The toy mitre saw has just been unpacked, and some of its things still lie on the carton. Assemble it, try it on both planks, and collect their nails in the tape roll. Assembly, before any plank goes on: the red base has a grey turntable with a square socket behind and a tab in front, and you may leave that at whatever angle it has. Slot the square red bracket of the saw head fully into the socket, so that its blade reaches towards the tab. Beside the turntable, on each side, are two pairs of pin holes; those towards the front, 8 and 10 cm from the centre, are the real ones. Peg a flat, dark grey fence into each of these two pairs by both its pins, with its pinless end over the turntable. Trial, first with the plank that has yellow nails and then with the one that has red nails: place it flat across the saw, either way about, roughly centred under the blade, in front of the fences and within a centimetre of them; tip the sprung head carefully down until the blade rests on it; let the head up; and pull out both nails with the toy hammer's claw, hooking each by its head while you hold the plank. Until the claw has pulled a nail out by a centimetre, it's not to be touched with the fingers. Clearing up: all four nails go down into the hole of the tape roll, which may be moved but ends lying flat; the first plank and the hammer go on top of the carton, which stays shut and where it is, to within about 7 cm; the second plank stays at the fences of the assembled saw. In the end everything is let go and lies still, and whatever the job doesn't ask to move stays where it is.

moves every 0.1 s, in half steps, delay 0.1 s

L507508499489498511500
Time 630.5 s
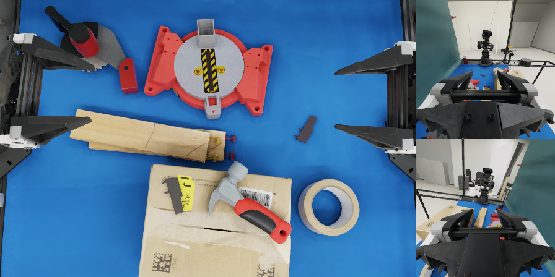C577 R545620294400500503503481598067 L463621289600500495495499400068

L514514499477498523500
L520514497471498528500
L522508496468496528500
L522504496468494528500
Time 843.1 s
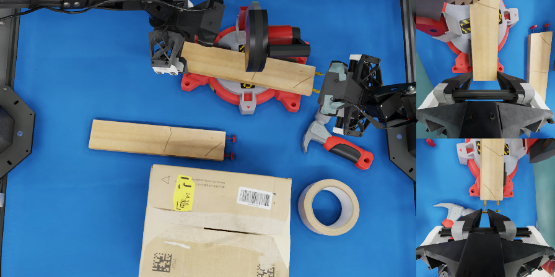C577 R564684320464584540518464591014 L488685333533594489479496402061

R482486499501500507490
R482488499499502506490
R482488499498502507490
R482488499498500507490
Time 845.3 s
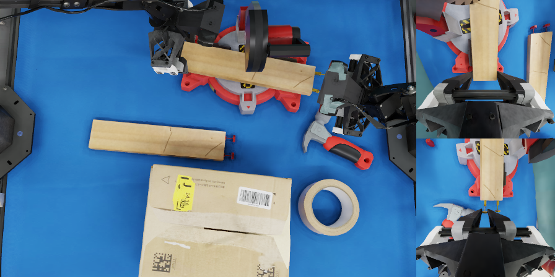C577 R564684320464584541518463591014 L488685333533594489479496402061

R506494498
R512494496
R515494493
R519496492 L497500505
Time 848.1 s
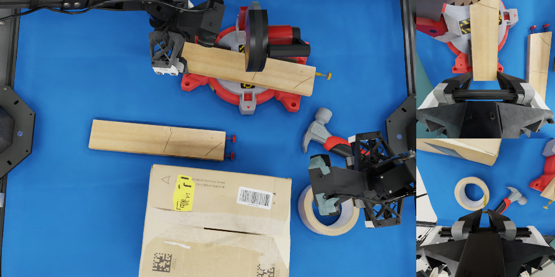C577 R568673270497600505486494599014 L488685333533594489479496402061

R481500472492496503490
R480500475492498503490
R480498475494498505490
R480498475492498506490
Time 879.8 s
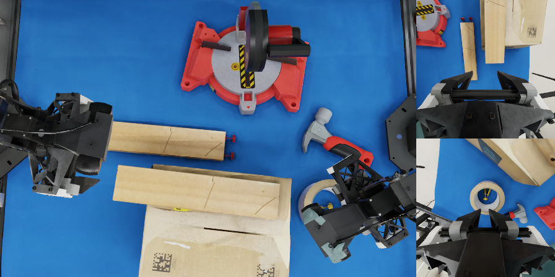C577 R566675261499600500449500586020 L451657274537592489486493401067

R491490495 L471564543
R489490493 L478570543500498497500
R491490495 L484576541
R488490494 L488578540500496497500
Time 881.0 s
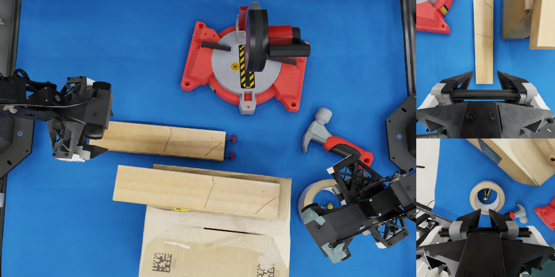C577 R566675261499600500449500586020 L449683291543590493489498401067

R489490493 L481532502500498510500
R489490493 L482530499500500510500
R491490495 L482528499499500508500
R488490494 L480528500499500508500
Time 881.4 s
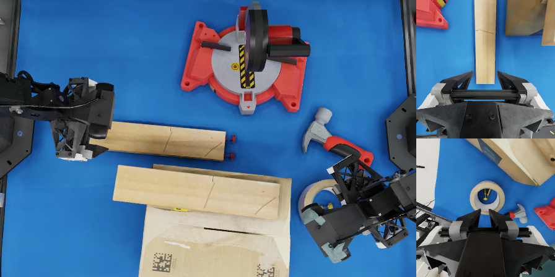C577 R566675261499600500449500586020 L448686292540592494490498401067

R491490495 L480528500499500508500
R489490493 L483522501501500507500
R491490495 L483516498
R491490495 L485512497
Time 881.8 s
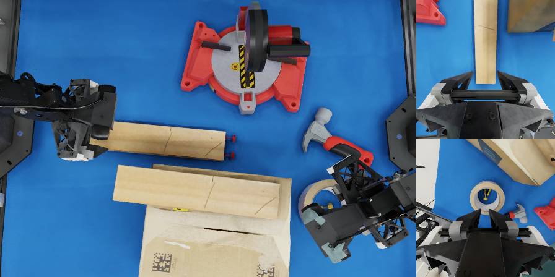C577 R566675261499600500449500586020 L447688292538592494490498401067

R491490495 L485512497
R488490494 L486512496
R489490493 L483512495
R492492496 L483510495
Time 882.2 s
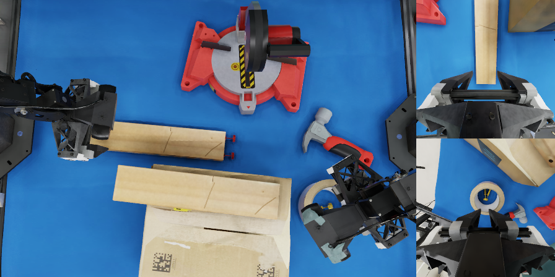C577 R566675261499600500449500586020 L447689292538592495490498400067

R492494496 L483510495
R492494496 L486510496
R492494496 L486510496
R495494497 L486510496
R495494497 L486510496
R495494497 L486510496
R495494497 L486510496
R496496498 L486510496
R496496498 L486510496
R496496498 L489508496
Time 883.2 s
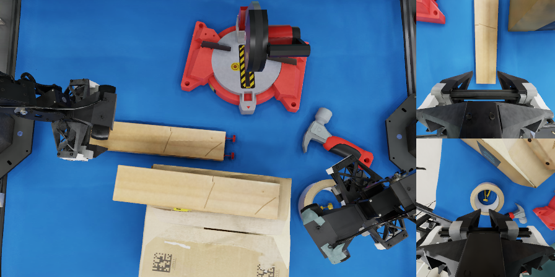C577 R565675260498600499450500586020 L446689292538593495490498400067

R496496498 L489506496
R496496498 L489506496
R496496498 L492506496
R496496498 L492506496
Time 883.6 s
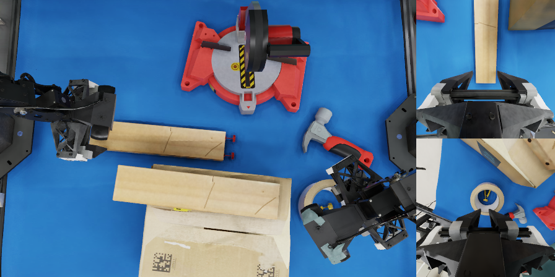C577 R565675260498600499450500586020 L446689292537593495490498400067

R496496498 L493504498
L495504497
L493504498
L495504497
L493504498
L495504497
L493504498
L495504497
L495504497
L495504497
L492510496498500504500
L486518496498500507500
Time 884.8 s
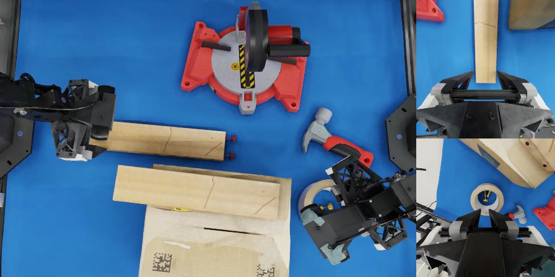C577 R565674260498600499450500586020 L445690292537593494491498400067

L485522497499500508500
L483524498499500511500
L488518497499500508500
L488516497501502507500
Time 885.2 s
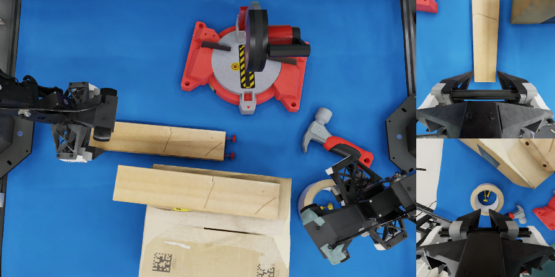C577 R565674260498600499450500587020 L443693292532595494492496400067

L489516499501502507500
L489516499499502508500
L489514499501500507500
L490510497
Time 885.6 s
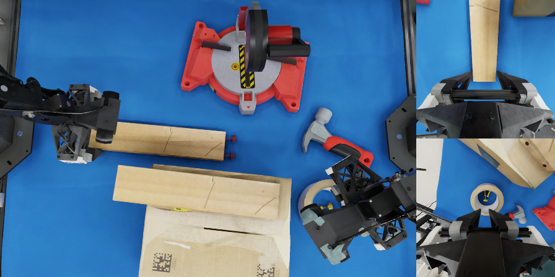C577 R565674260498600499450500587020 L442695292528596494491496400067

L493508498501500504500
L496506498
L496504498
L500500500
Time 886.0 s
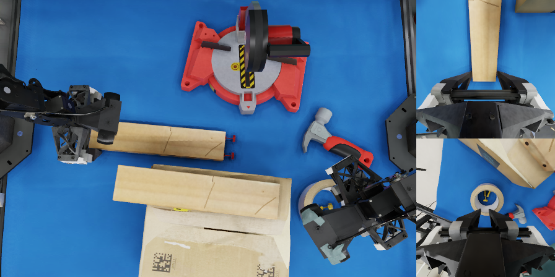C577 R565674260497600499450500587020 L441696292527596494492496400067

L503496500499502498500
L503496500
L504496502
L504496502
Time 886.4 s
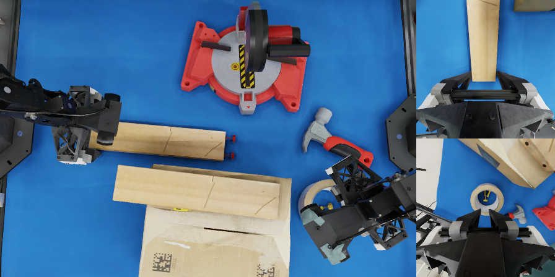C577 R565674260497600499450500587020 L441696292526596493491496401067

L504496502
L504496502
L504496502
L504496502
L504496502
L504498502
L503498500
hold
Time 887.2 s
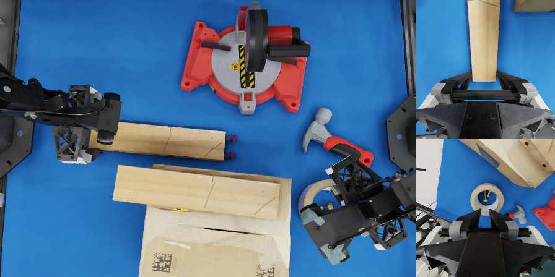C577 R565674260497600499450500587020 L441696292527596493491496401067

hold
L503498500500500500478
L503498500500500500478
L501500502500500500485
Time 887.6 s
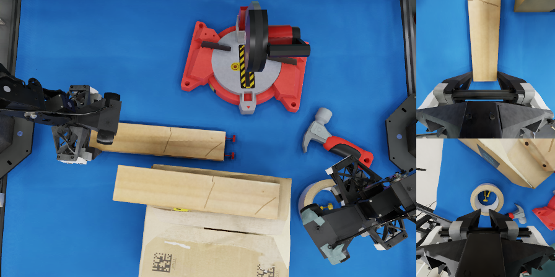C577 R565674260497600499450500587020 L441696292527596493491496401061

L502500499500500500485
L502500499500500500485
L502500499
L502500499
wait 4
L502484499
L500468500
L503458500
L504456502
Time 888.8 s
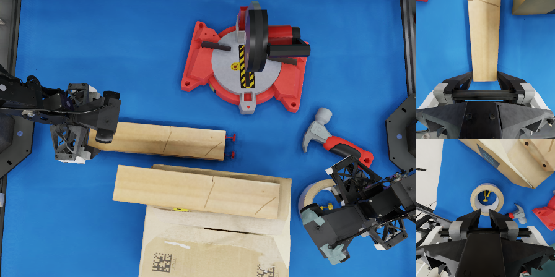C577 R565674260497600499450500587020 L441692292526596493491496401061

L521452514502502496490
L535450526503502495490
L554456534502502493490
L566462535502504493490
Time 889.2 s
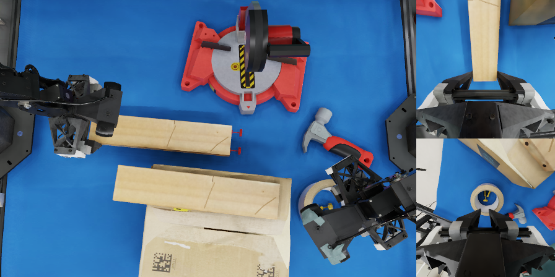C577 R565674260497600499450500587020 L446684295528596494489497401061

L569468532501504494490
L573472529500506497490
L577476526
L580476524500504500490
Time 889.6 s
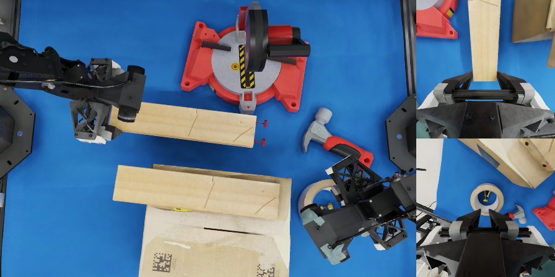C577 R565674260497600499450500587020 L459679300530595493485498401061

L554482516
L553484519500504500490
L565484525498506501490
L576480532498506501490
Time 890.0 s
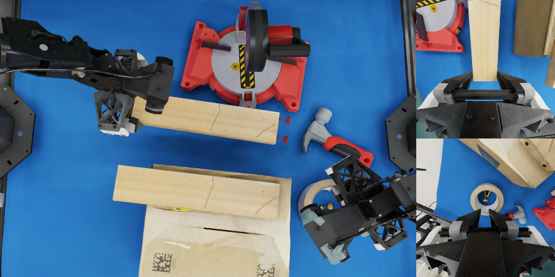C577 R565674260497600499450500587020 L469677303528596492482497402061

L575484540498504501490
L571488548498504501490
L553490542
L539496553
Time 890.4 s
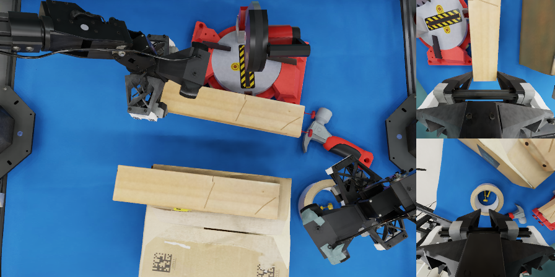C577 R565674260497600499450500587020 L481676310526596490479496402061

L534502562500500500490
L526506571
L519506566
L516502553
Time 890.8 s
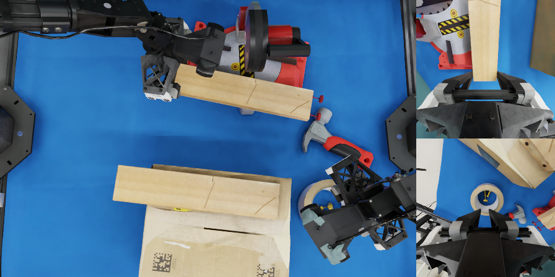C577 R565674260497600499450500587020 L485679320524596490479495402061

L512500541
L512498534
L511498530
L510496525
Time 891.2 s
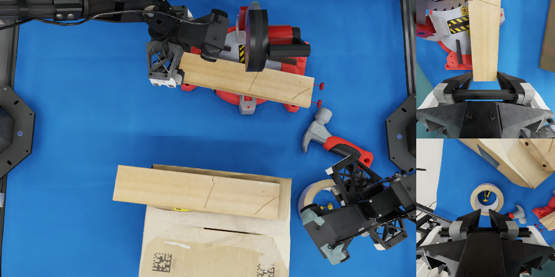C577 R565674260497600499450500587020 L486681326524596490479495402061

L509494524
L507492522
L507492522
L507494522
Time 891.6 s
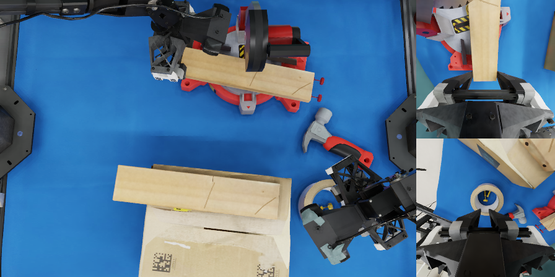C577 R565674260497600499450500587020 L487682329524596490479495402061

L508494519
L506490513
L505488509
L505486506
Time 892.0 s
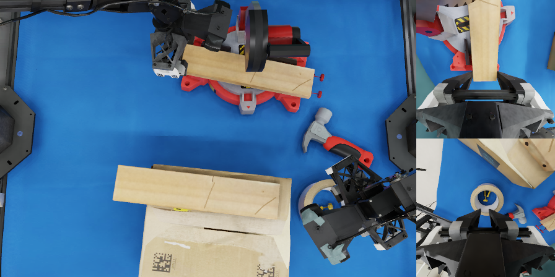C577 R565674260497600499450500587020 L487682330524596490479495402061

L504488505
L504488505
L504488505
L504488505
L504488505
L503488508
L504490505
L501490504
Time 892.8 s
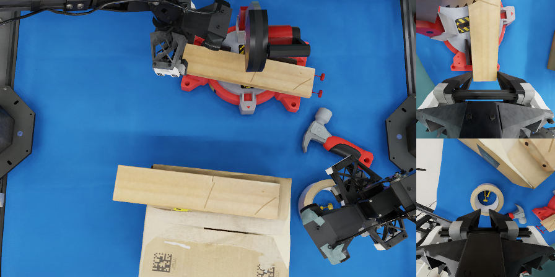C577 R565674260497600499450500587020 L487682331525596490479495402061

L504490502
L504490502
L501492502
L501492502
L501492502
L501492502
L501492502
L501492502
L501492502
L502492499
L500496500
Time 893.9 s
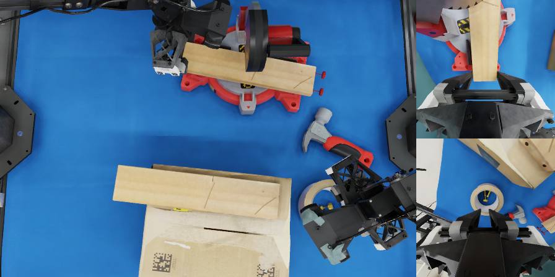C577 R565674260497600499450500587020 L488681331526596490479495402061

hold
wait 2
R489482521499504506500 L501502502
R478464543499508508500 L501506504
R470454559497512512500 L501508504
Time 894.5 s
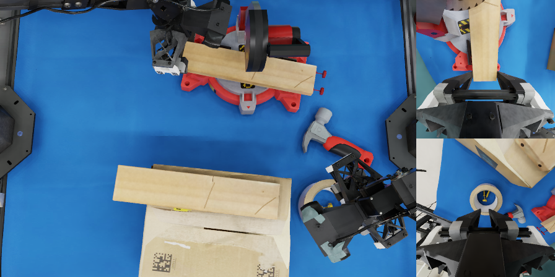C577 R563671263495600499452499588020 L488681331526596490479496402061

R468452563497514512493 L502512506
R469450560497514512493 L499516506
R469450560497514512495 L499518506
R469450560497512512500 L498522504
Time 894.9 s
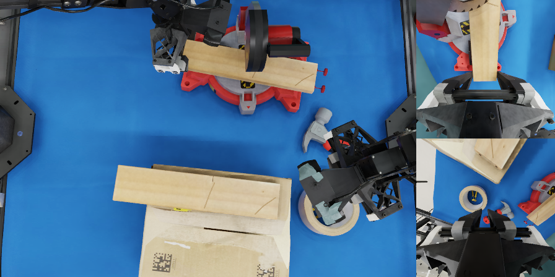C577 R557663274487599497460497592013 L488681332527596491479497402061

R469450560497512512500 L498526501
R469450560496512514500 L497526500
R467450559496514514500 L497524500
R467450559496514514500 L497524500
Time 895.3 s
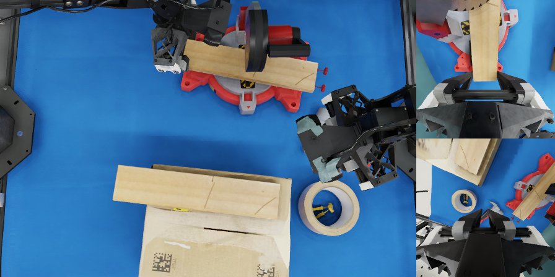C577 R552654285479598497468496595013 L489682333528596491479497402061

R469450558496514514500 L496524498
R469450560496514514500 L494522499
R469450560497514515500 L493520498
R469450560497514515500 L493520498
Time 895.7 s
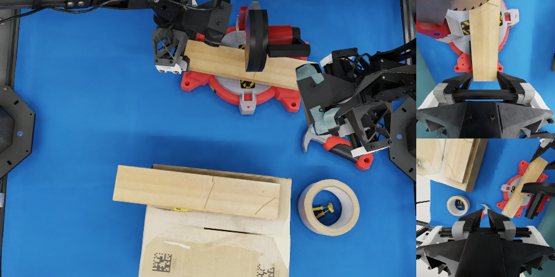C577 R546646296470595497476495597013 L489683333528596491479497402061

R466452560497514515500 L493520498498500504514
R464454561496512514500 L493520498498500504508
R465458563496512514500 L493520498498500504506
R465470568496514514500 L492520496
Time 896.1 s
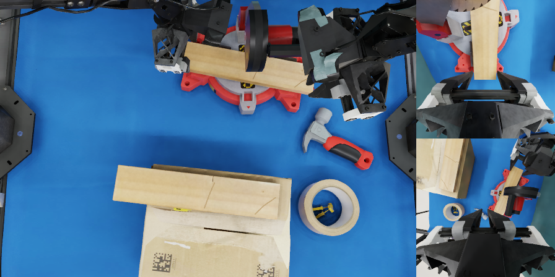C577 R541637307461592498485495599013 L489683333528595491479497402067

R463480567494514515500 L492520496
R465488563494514512500 L492520496
R475492543495510509500 L492520496
R478502533496506508500 L492520496
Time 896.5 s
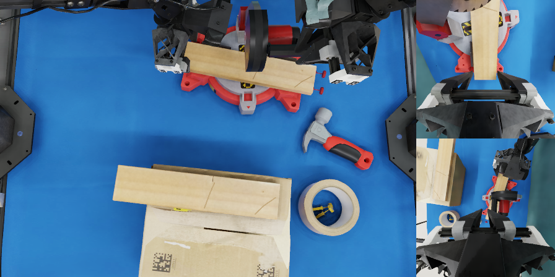C577 R536634318455589500494497600013 L489683333529595491479497402067

R478508530496506508500 L492520496
R479512529497506505500 L492516496
R481510525497504505500 L493512498
R485508520 L493508498
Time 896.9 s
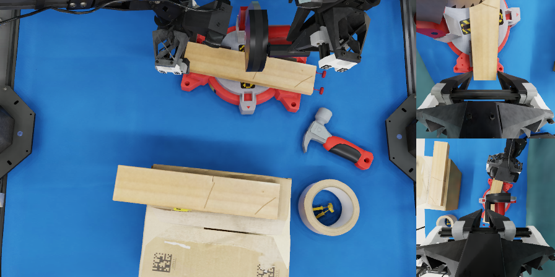C577 R534636323452588500496498600013 L489684333527596491479497402067

R490510513498502504500 L495508497
R491514507 L496506498
R494520502 L496506498
R498526501 L496506498
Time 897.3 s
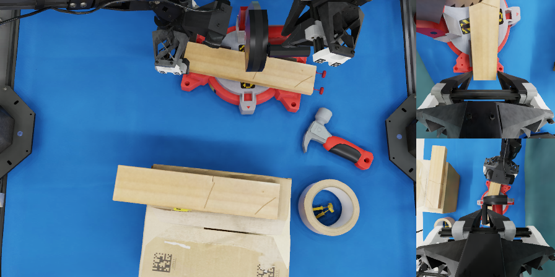C577 R532637325450587501498498600013 L489684333527596491479497402067

R500524500 L496506498
R500518500 L496506498
R500514500 L496506498
R502512499 L497504500
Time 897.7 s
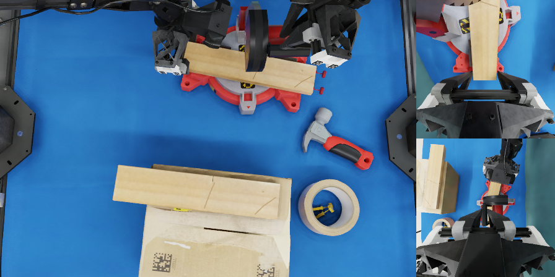C577 R532638325450587500497498600013 L488685333527596491479496402067

R502512499
R502512499
R502512499
R499510498
R499510498
R500508497
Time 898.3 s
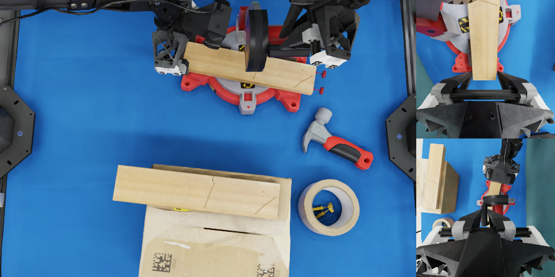C577 R532639325450587500497498600013 L488685333527596491479496402067

R502506499
R502506499
R500506500
R500506497
R500506497
R500506497
R500506497
R500506497
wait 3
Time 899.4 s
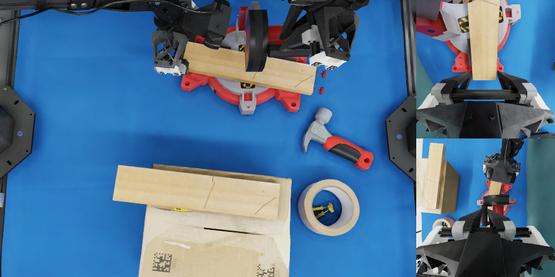C577 R532640324450587500498499600013 L488685333526596490479496402067

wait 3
R500508500
R500518497
R499524496
R499524493
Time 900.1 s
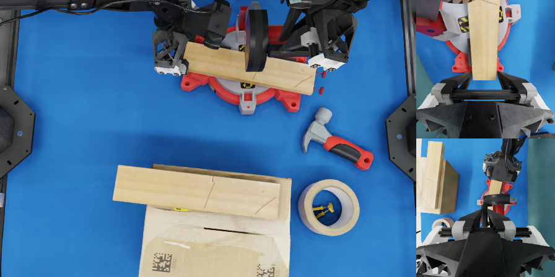C577 R532642325451587500498499600013 L488685333526596490479496402067

R499524486
R500528484
R500528484
R502530486
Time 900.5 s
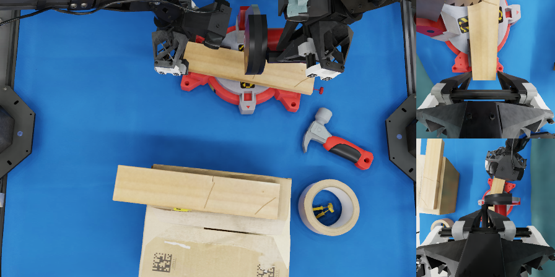C577 R532646321450587499497499600013 L488685333526596490479496402067

R502528486
R503528488
R503528490
R503528490
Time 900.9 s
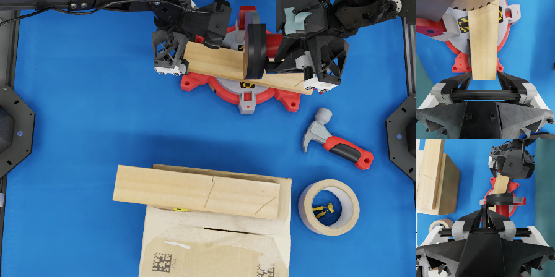C577 R532651319450586499496499600013 L488685333526596490479496402067

R504528492
R503528490
R504528492
R503528495
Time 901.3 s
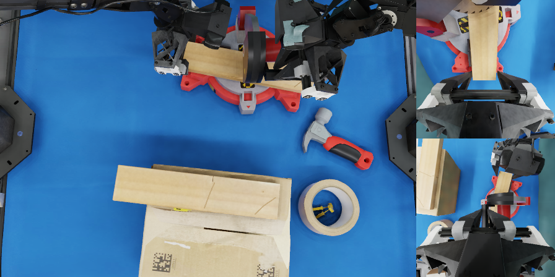C577 R532654317450586499497499600013 L488685333526596490479496402067

R502522496
R502520496
R502520496
R502518496
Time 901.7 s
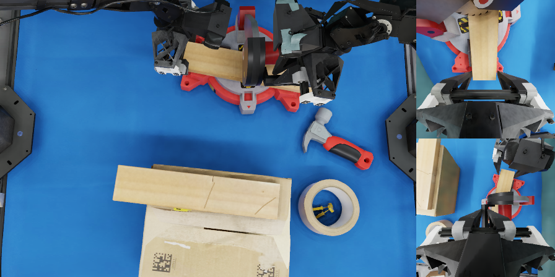C577 R532657316450586499497499600013 L488685333526596490479496402067

R503518498
R503518498
R502512499
R503512498
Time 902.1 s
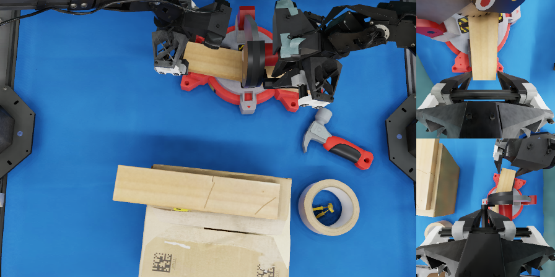C577 R532659316449586500497499600013 L488685333526596490479496402067

R504510499
R504510499
R504510499
R503510500
R503510500
R503510500
R503508500
R503508500
R504510499
R503508500
R503510500
R504510499
R503514498
R503516498
R504518499
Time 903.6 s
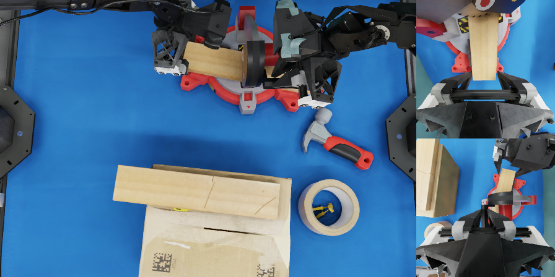C577 R532659316449586500498499600013 L488685333526596490479496402067

R506518498
R506518498
R506518498
R506516498
